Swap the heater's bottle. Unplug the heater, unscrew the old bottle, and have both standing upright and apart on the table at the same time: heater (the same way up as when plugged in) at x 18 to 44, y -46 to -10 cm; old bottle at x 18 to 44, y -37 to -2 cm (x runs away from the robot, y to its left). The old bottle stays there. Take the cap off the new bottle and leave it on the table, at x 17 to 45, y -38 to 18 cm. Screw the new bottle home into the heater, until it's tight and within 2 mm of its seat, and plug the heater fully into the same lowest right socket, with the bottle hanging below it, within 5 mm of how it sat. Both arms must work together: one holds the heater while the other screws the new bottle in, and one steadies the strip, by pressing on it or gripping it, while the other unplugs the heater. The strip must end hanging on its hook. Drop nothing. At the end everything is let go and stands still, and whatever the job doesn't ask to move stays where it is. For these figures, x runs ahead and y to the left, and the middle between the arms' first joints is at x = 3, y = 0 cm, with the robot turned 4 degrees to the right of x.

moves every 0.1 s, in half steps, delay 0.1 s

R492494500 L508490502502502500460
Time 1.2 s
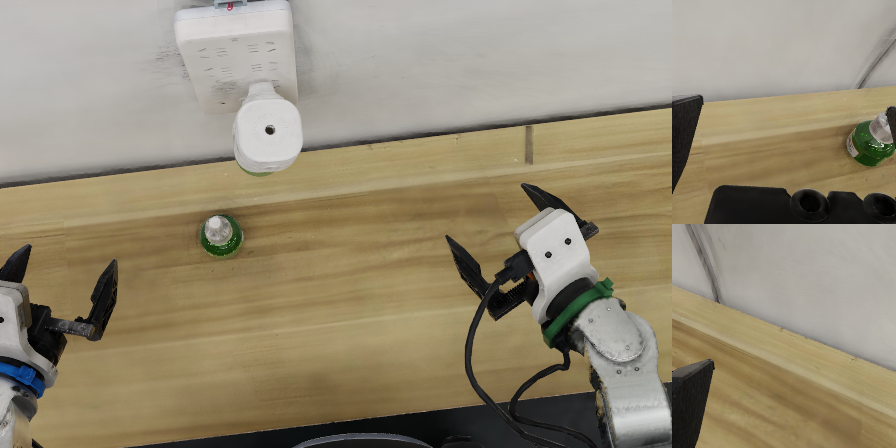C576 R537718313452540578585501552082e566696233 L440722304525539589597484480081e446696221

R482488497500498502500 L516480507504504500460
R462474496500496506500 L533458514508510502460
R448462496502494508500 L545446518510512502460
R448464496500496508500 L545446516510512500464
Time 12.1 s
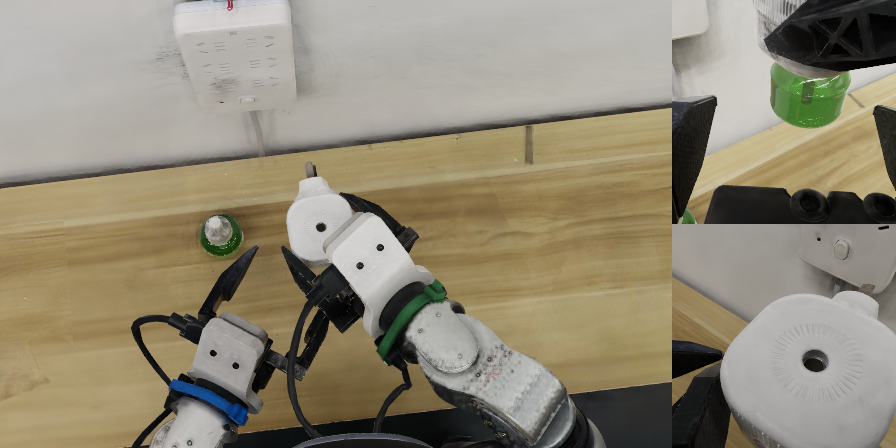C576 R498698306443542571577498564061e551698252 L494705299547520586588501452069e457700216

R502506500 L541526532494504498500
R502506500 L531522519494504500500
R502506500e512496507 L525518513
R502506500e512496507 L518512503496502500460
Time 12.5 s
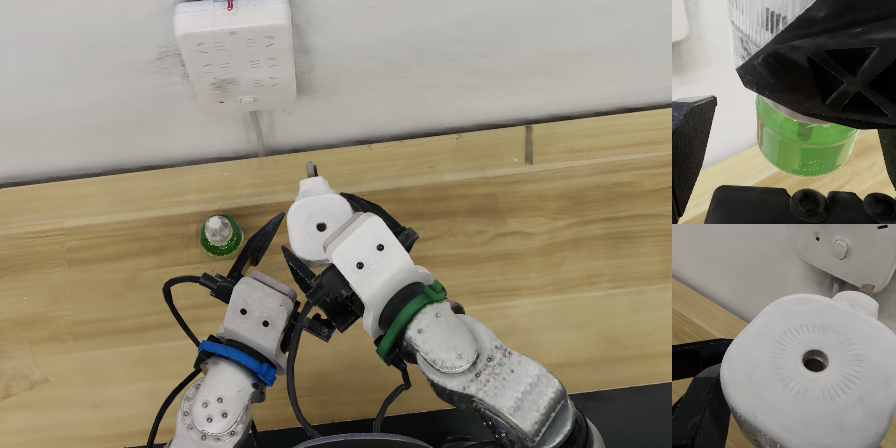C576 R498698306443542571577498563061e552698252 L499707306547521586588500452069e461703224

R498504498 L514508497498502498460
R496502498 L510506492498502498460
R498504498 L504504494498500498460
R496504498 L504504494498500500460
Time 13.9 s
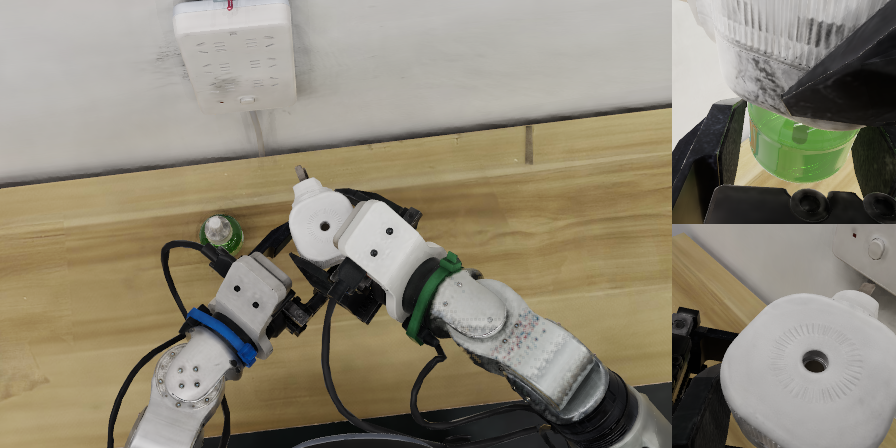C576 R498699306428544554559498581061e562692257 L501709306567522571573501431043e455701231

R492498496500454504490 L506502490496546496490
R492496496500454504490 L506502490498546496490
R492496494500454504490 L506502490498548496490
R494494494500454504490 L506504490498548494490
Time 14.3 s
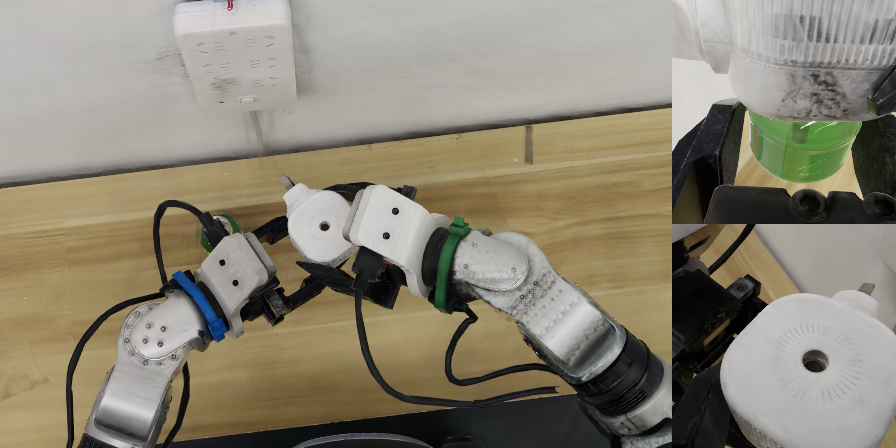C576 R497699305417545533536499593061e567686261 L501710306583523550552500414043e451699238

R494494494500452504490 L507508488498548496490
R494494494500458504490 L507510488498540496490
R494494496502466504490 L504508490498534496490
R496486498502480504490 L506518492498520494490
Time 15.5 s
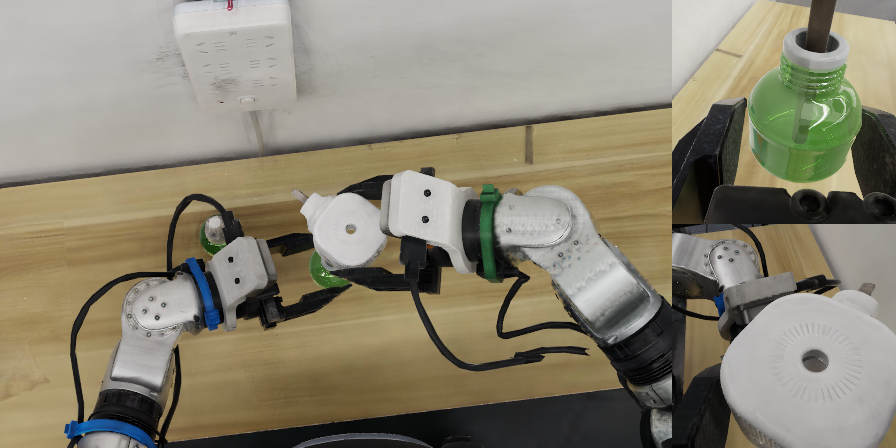C576 R504696303412544515517501598061e572680262 L504726303592525530532497405043e456699246

R559486513506534504490 L516518491498486504490
R567496513506538502490 L517524487498482504490
R578520512504546500490 L521530483498480504490
R570530511506546502490 L523528485498480504490
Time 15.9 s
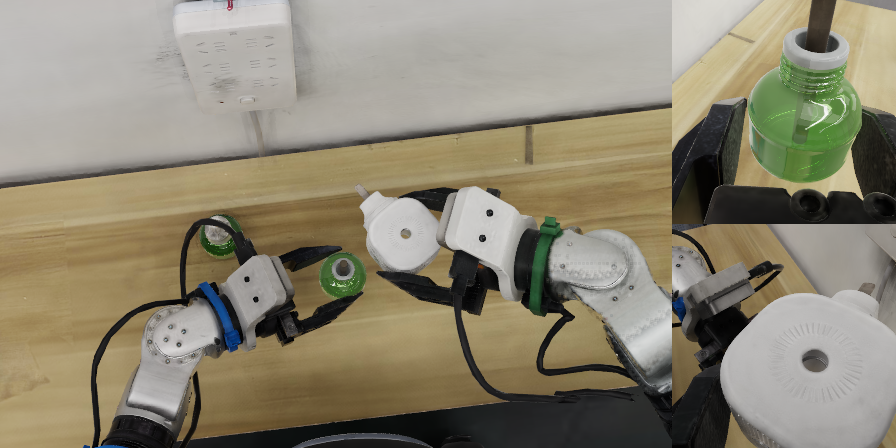C576 R515697303417544533537502593061e578681252 L506730301587527540543497410043e457701241

R543518512506532502490 L517518489498488504490
R535526514508528500490 L515516489498488504490
R538544510508532498490 L515520487498486504490
R538554506504532498490 L515520487498486502490
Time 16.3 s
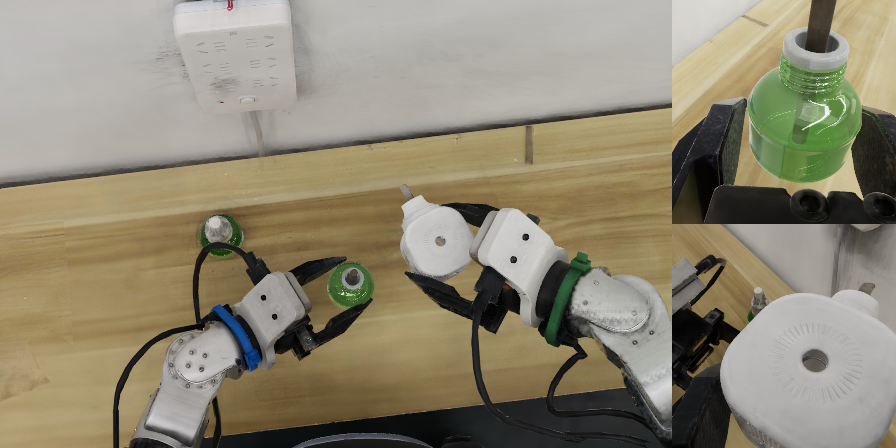C576 R522704303424543549555503584061e579684242 L507734300582531549552497415043e459702237

R540558508506532496490 L519520487498488502490
R540566506504532496490 L519520485498486502490
R540566500502530496490 L519522483498488502490
R540568500502532496490 L517522483498488504490
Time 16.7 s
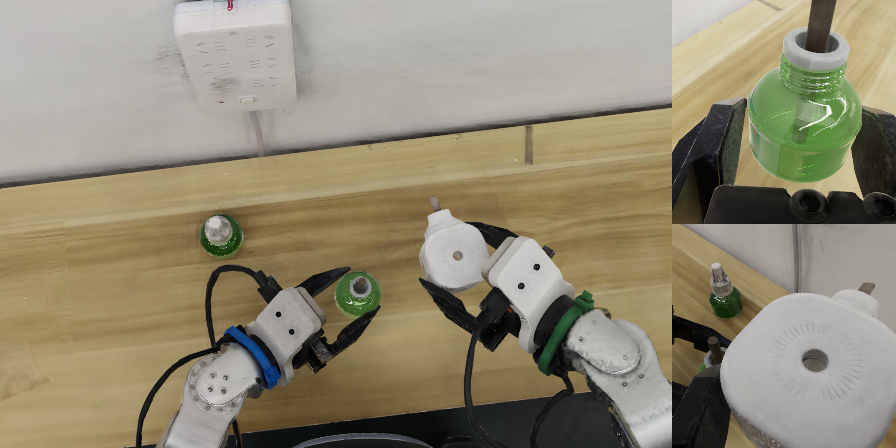C576 R527714302434542562570502572061e576688233 L509738298575534556561497421043e462703233

R542572498500534496490 L519522483498488504490
R538568498500530496490 L519522483496488502490
R538570496500530496490 L521524483496488502490
R540576494500532496490 L519526481496486504490
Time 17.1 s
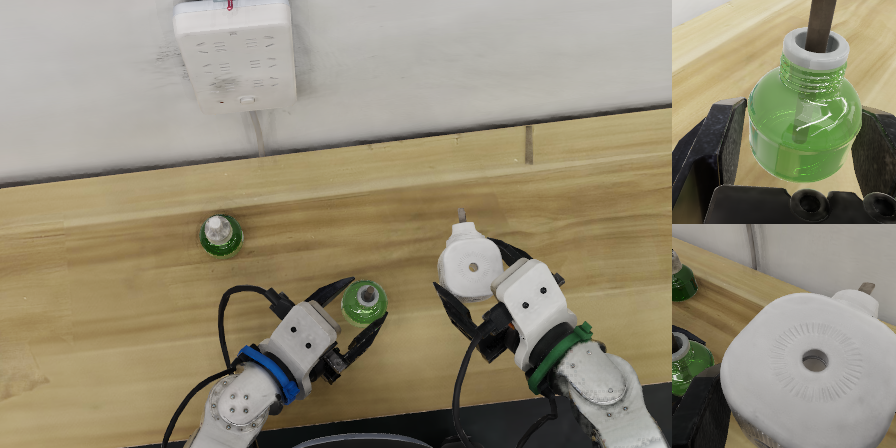C576 R533725302447542574582502558061e571692227 L511742297569536563568498427043e465704231

R537574490498530496490 L519524479498488504490
R535566490498526494490 L519518481498492502490
R531558487498522496490 L519516483498494500490
R527552487498518496490 L517512483498496500490
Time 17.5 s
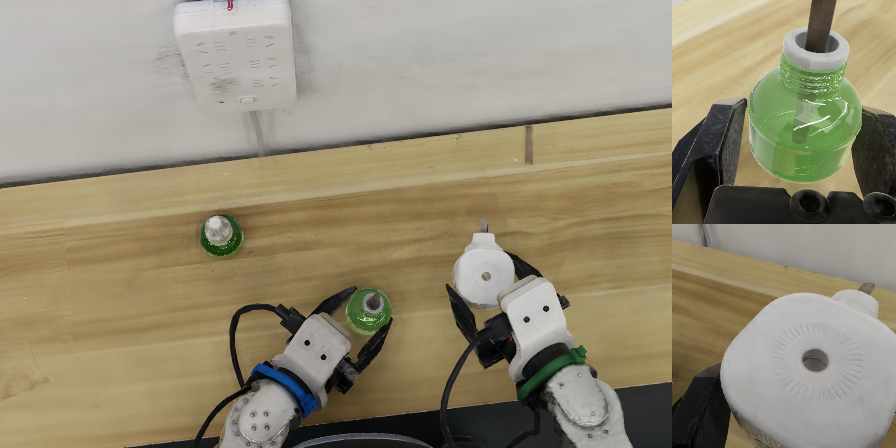C576 R538736302461541582591502542061e565695225 L512746296562539568574499433043e468704229

R523544487498514496490 L517510483498496500490
R520536491498512496490 L517508485
R516526491498510498490 L517506487
R514522493498508498490 L515506487498502498490
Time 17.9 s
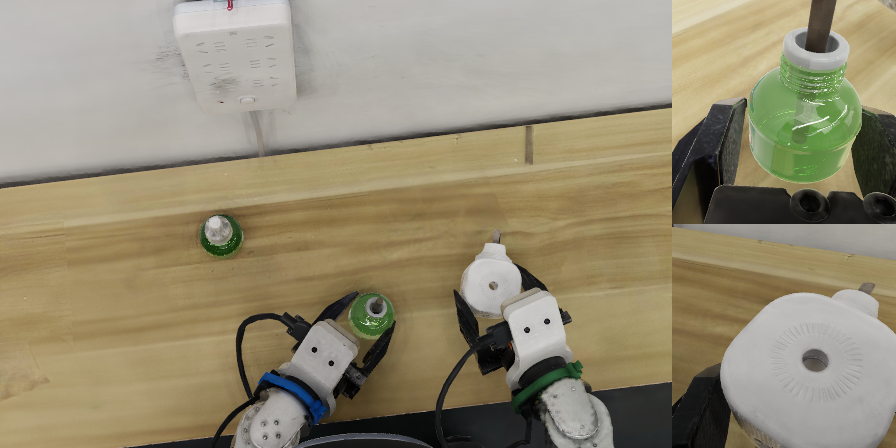C576 R540742301468542585594502534061e562697225 L512747295558540571577500436043e469704229

R512520493498506498490 L517502489
R512522493498506496490 L517500489500500498490
R512524491498508496490 L517502489
R512522491498508498490 L517502489
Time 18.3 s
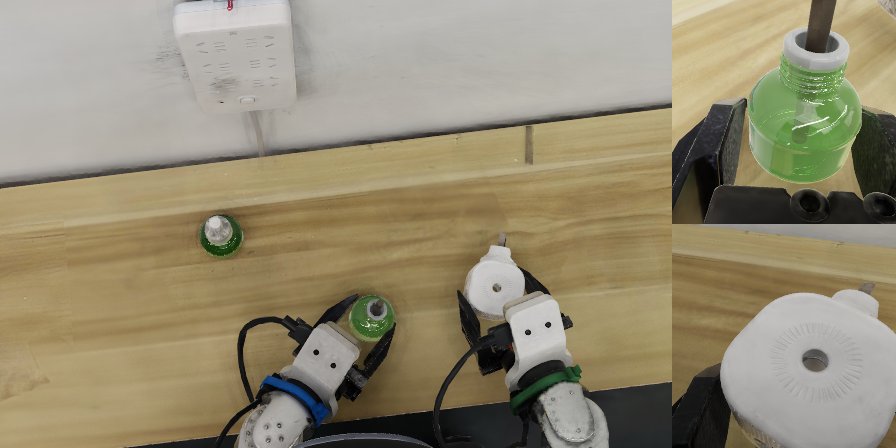C576 R542745301472542586595502530061e561698225 L512748294557540572578500438043e470704229

R510516490 L517502487
R508512492 L517498489
R506508492 L516496491
R504506492 L514498491
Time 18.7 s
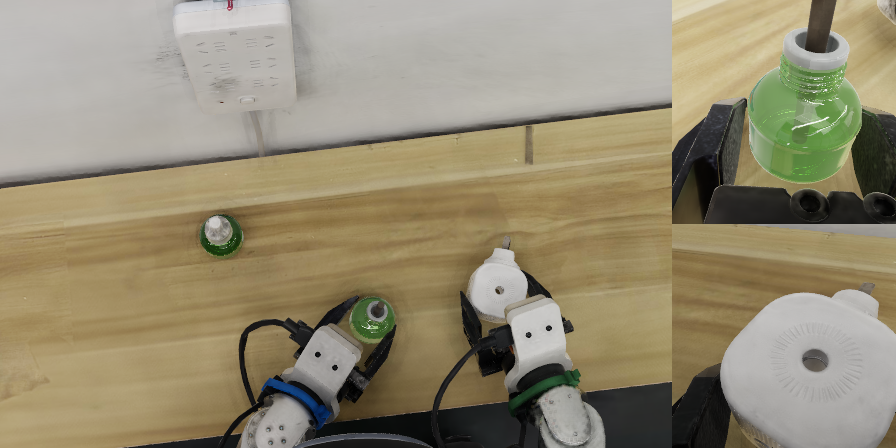C576 R543746301474542587596502527061e559698226 L512749294556541572579500438043e470704229

R504506492 L514496491
R504506492 L514496491
R504506492 L514498491
R504506492 L515498489
R504506492 L515498489
R504506492 L514498491
R502504494 L514498491
R502504494 L514498491
R502504494 L515498489
R502504494 L515498489
R502504494 L512498491
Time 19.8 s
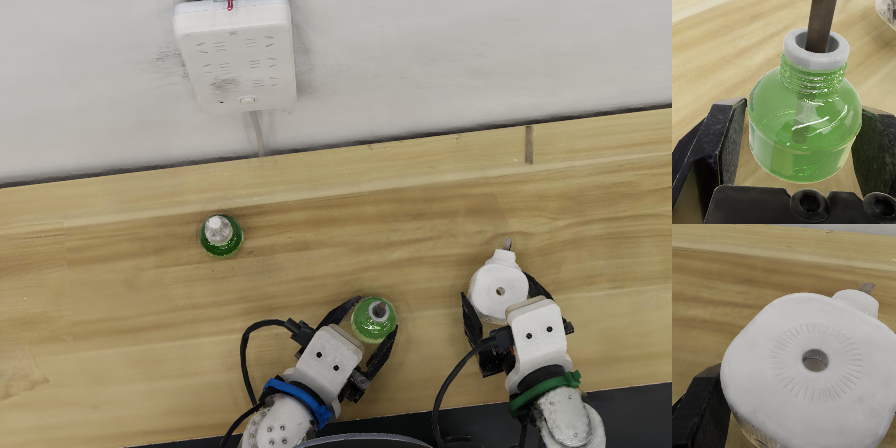C576 R543747301475542587596501527061e559698226 L513749294557540572578500438043e470704229

R502504494 L510498492
R502504496 L510498492
R502504494 L510498492
R502504494 L510498492
R502504496 L510498492
R502504496 L508498494
R502504496 L504498498
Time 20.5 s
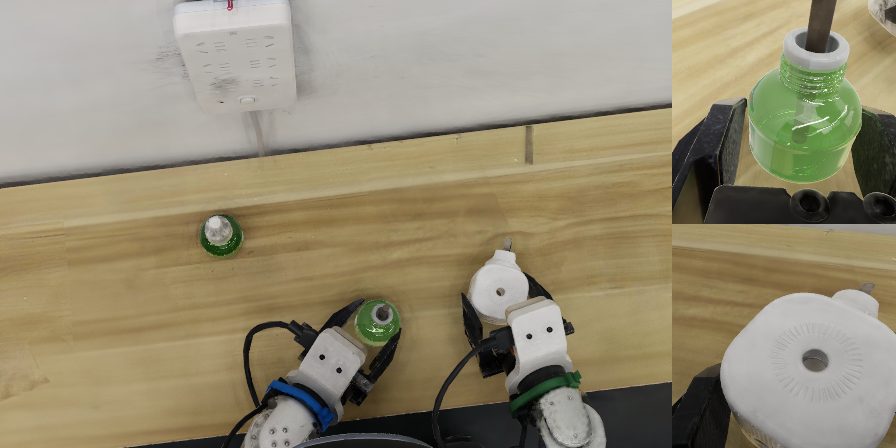C576 R543747301475542587596501527061e559698226 L514749293558540571578500437043e470704228

R502502496 L504498498
R502502496
R500502496
R500502496
R500502496
R500502496
R500502496
R500502496
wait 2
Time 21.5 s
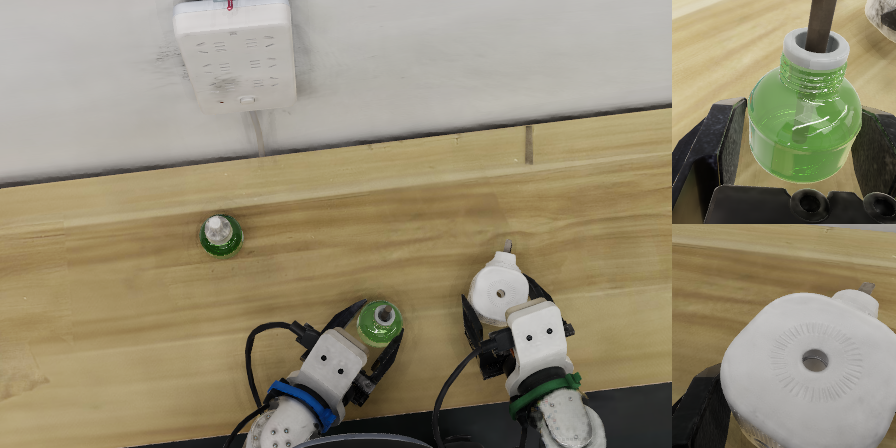C576 R543747300475543587596501527061e559698226 L514748293558540571577499437043e471704228

hold
R500510500 L498508500
R500518500 L500514498
R500526498 L498524498
R500528498 L496526500
R500526498498500500490 L494526500
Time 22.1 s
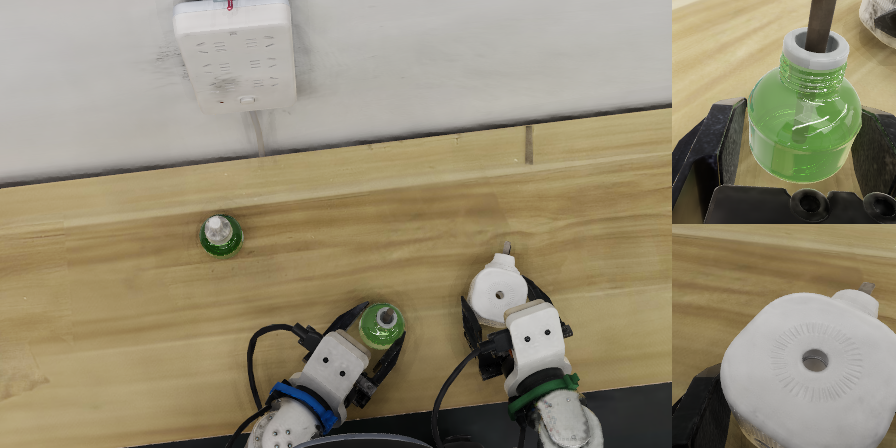C576 R543750300475543587596501527061e558699227 L515751293559540570577499436043e471704230

R502526498 L494526500
R500516498 L494518500
R500510498 L492518496496496504490
R500508496496500500519 L488516495494496504524
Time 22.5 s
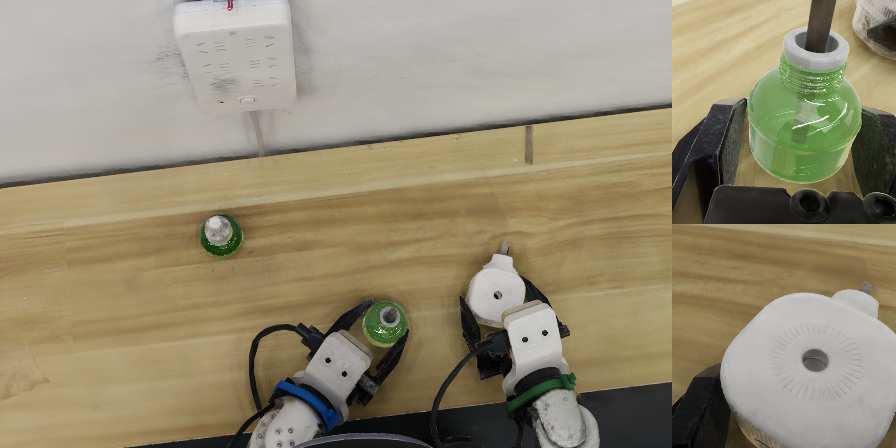C576 R543752301475542587596500527061e557700230 L516752293560537571576500436043e473704235

R500508496496500500519 L488516495494496504524
R500508496496500500517 L488514495494498504520
R500504498 L490508500
R500504498 L492506502
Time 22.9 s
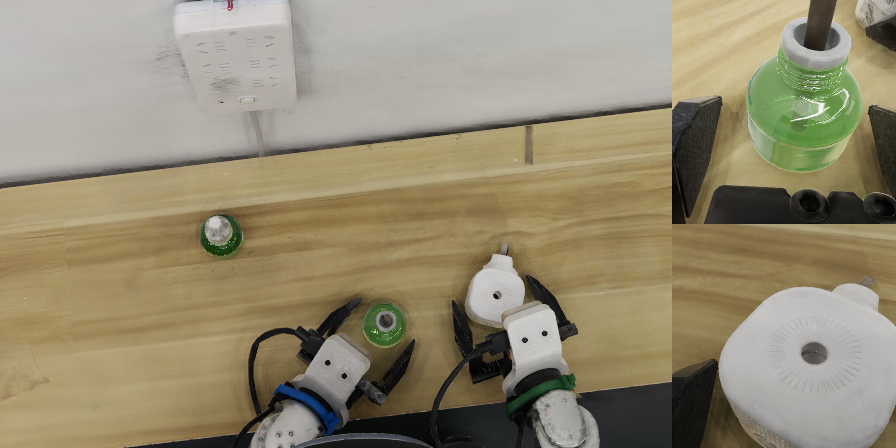C576 R543753300475543587596501527079e557700230 L515753292559539571577499436065e473704234

R500504498 L492506502
R500504498 L492506502
R505496484 L484498493500498502512
R509488472 L477492485500498502512
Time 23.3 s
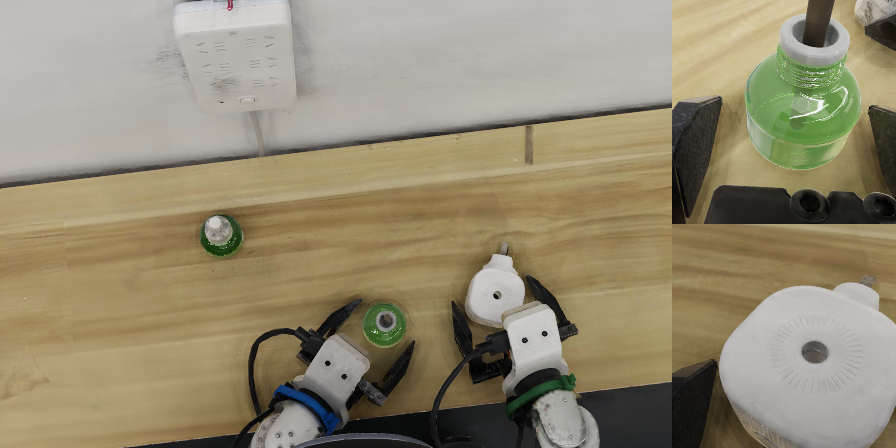C576 R543753300475544586596501527079e557700229 L515754292559540570577499436067e473704233

R514470457 L465478470500498502507
R514458449 L458468464
R510462464 L469470475
R505470478 L456474500502490500500
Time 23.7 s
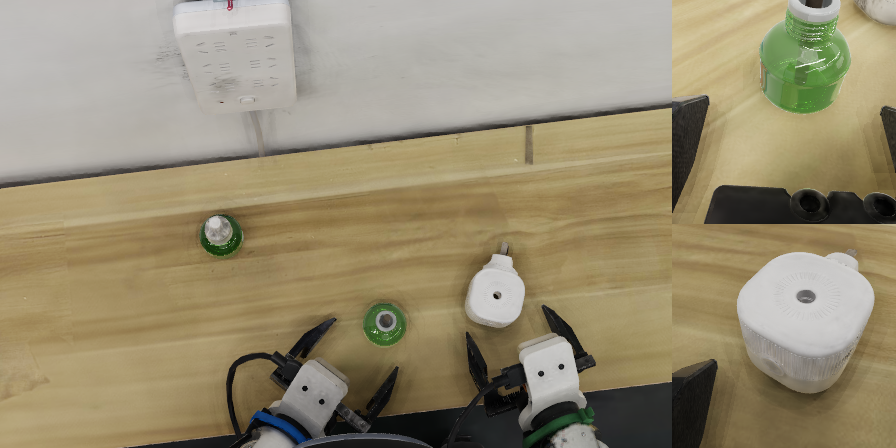C576 R546749291475545586596500528079e560697220 L509751285557541571578499437076e468704223

R505476480 L437482515498478500500
R507484476 L431490515498476502500
R505490488 L427492527498474504500
R502496498 L420496534496470504500
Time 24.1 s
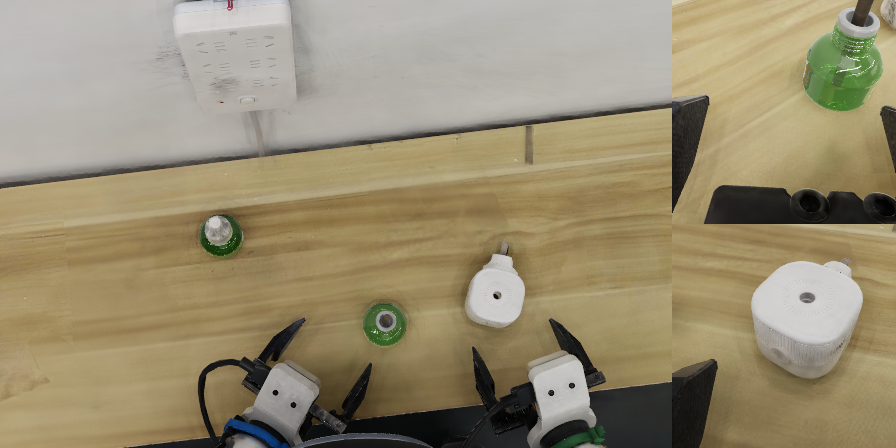C576 R547745288474544586596500529079e562694216 L501747287551541576583499445076e465702218

L424500535496470502500
L420502532494468502500
L416502534494468504500
L422498532496470504500
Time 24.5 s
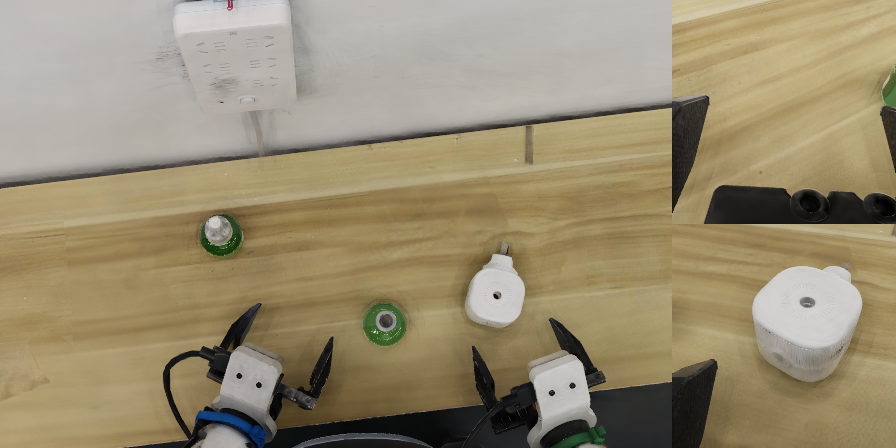C576 R547745288474543586596500528079e562694215 L490747292538543582591498459076e464702218

L428500531496472504500
L437500525496476502500
L445498523496478502500
L453498518498482502500
